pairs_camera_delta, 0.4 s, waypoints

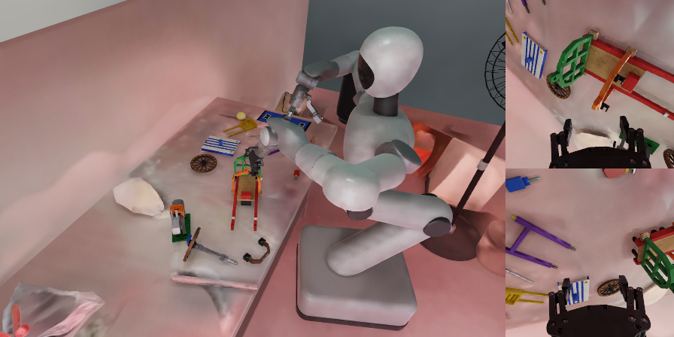R 135 -177 1463, -37 78 51, -21 46 -86, 69. L -13 -18 1219, -32 34 89, 24 93 -27, 70. Camera 1016, 0 -75 -66

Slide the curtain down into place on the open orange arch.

R: position x=+101 y=-2 z=+117 rotation rx=+4.9 ry=+9.5 rz=-12.1 grip=+1 | L: position x=-3 y=-1 z=-19 rotation rx=+22.4 ry=+0.6 rz=-12.8 grip=+1
